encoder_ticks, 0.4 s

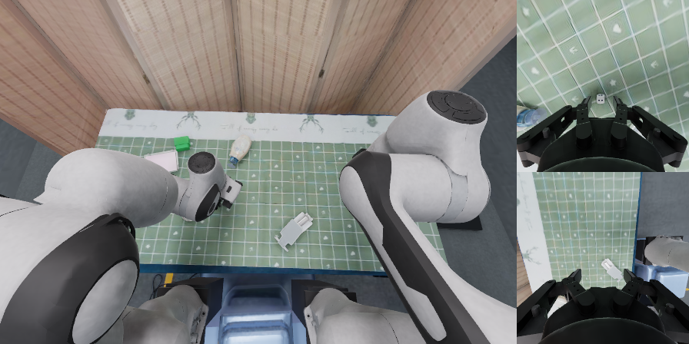R joints 0 -40 -1 -153 0 113 46, 331 -256 313, -2 0 -100, -100 3 2, 85. L joints -10 11 -6 -156 4 167 51, 377 139 36, 0 -1 -100, -90 43 0, 44. Camera 143 -7 870, 38 1 -92, 2 -100 0
2050,1598,2038,304,2044,3333,2572,85,1940,2174,1984,269,2092,3953,2632,44

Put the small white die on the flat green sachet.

2050,1598,2038,304,2044,3333,2572,85,1921,2197,2003,280,2110,3962,2598,32
